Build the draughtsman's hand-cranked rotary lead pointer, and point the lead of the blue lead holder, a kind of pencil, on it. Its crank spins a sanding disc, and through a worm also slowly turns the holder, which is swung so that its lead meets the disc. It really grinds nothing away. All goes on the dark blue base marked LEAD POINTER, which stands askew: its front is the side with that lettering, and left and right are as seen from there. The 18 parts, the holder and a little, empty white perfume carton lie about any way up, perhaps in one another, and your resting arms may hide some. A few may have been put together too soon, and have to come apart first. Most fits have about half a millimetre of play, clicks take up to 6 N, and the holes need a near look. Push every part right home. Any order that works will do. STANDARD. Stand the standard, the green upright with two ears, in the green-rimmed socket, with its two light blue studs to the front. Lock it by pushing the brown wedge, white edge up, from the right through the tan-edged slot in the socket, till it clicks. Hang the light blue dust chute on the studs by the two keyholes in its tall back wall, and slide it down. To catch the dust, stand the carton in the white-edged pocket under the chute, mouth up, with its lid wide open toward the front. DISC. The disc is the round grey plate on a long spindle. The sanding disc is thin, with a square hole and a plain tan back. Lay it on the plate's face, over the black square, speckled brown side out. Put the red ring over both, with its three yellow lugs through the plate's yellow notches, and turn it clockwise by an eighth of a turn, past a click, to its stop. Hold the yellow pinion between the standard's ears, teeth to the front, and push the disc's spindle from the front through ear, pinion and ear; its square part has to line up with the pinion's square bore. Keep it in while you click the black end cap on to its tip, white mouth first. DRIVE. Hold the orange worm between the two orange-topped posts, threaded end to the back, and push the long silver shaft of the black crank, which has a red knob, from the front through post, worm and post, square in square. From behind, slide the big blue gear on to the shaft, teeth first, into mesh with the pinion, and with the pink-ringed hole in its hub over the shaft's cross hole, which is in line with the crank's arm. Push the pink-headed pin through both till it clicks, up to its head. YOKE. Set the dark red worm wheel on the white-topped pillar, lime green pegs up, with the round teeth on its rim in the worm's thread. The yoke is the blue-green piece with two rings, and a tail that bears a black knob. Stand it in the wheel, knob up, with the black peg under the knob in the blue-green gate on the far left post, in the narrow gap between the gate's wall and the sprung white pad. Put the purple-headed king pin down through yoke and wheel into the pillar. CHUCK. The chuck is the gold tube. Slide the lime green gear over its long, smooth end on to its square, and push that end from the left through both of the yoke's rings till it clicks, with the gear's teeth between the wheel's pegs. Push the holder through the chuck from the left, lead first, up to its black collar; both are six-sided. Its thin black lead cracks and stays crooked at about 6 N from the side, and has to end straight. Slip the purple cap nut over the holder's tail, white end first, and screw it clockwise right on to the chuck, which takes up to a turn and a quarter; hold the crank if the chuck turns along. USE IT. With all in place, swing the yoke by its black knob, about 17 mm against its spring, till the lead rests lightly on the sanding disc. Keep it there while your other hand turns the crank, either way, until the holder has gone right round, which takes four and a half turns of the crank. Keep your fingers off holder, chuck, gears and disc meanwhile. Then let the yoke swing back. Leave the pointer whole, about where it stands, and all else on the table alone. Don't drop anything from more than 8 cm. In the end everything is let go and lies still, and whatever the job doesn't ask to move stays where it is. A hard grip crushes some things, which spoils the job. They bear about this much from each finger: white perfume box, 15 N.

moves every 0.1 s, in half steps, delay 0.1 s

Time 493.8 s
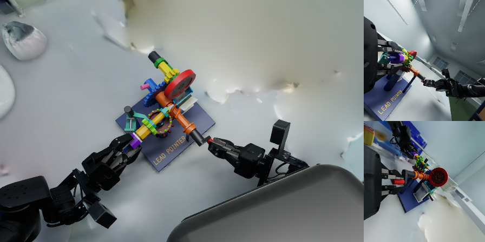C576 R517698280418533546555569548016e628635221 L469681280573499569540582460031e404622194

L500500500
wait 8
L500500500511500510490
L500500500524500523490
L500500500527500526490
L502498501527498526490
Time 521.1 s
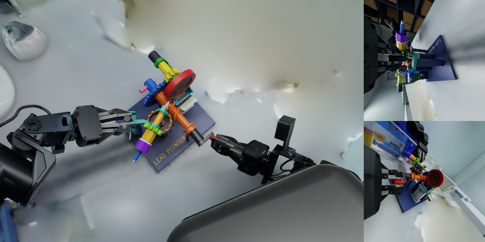C576 R519693282418534546555569548016e631632222 L466679292582550526470500595017e400613204

R497480497
R495482496
R494482494
R494482494
R492484493
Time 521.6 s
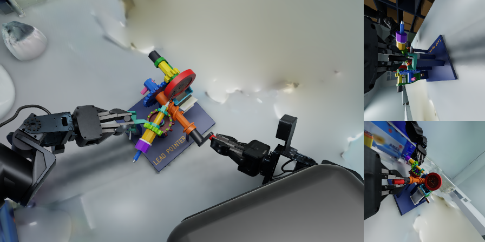C576 R518688281418534546555569548016e632631223 L466679292582550526470500595017e400613204

R489488490
R487488489
R487488489
R486492487
R486494487
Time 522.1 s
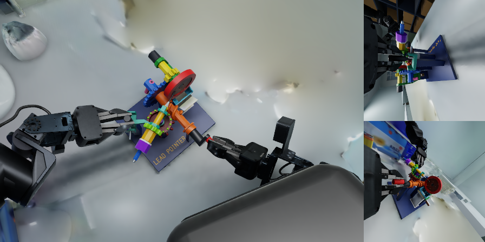C576 R515685279418534546555568548016e632631222 L466679292582550526470500595017e400613204

R484496486
R484498486e487510481
R484502486e486510480
R486504487
R486508487
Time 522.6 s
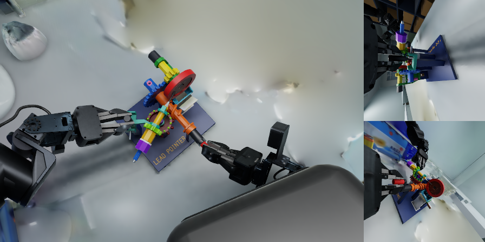C576 R512685276418533546555568548016e629633219 L466679292582550526470500595017e400613204

R486508487
R489510490
R489514490
R489518490
R490516492
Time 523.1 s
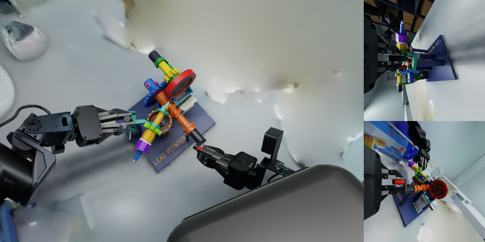C576 R509688273418533546555569548016e626635217 L466679292582550526470500596017e400613204

R495518496
R497520497
R499522497
R498520499
R502520501
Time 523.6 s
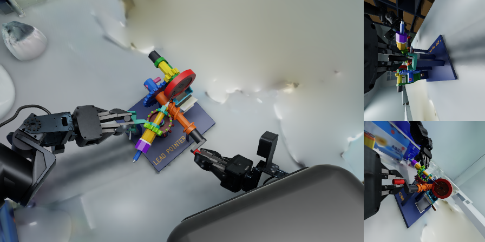C576 R508692272417533546554569548016e624637216 L466679292582550526470500596017e400613204

R505520504
R506522506
R506522506
R510520508
R513518511
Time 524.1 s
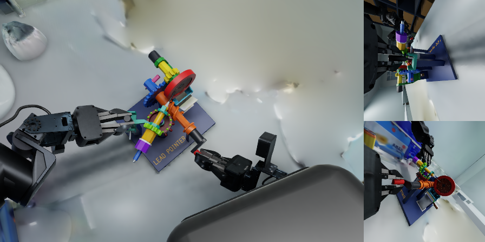C576 R508696273417533545554569548016e623638216 L466679292582550526470500596017e400613204

R514518513
R514516513
R518512515
R519508517
R521508518e503496499
